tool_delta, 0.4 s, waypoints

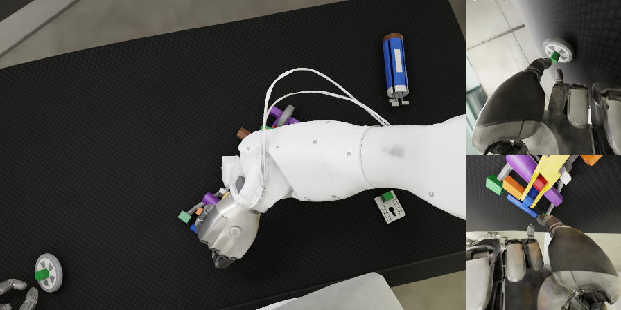R -21 870 60, -27 96 -3, 59 19 78, 17, tips -41 -84 194, -38 -108 194, -20 -77 100, 0 -78 94, 18 -84 82. L -388 884 -27, 49 51 71, -86 39 32, 18, tips -42 82 192, -40 108 192, -22 77 101, -3 78 96, 16 84 85. Camera 940, 0 97 26, 100 0 0

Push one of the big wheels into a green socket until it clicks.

R500500500500500500501i500500500r500500500l500500500 L499501504500501500511t499498501i499502501r500500500
